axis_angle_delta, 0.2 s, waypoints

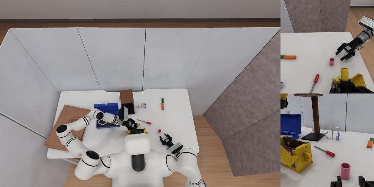R 248 -209 38, 81 42 -41, 46 -89 0, 40. L 291 14 193, 0 -71 -71, -100 -1 0, 24. Camera -106 12 1395, 49 -3 -87, -3 -100 2

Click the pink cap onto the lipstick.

right position: 1.9 1.0 -0.7; rotation: 0.36 -0.92 0.16 0.2; gripper: 4.0
left rotation: 0.72 -0.22 -0.65 0.1; gripper: 0.0
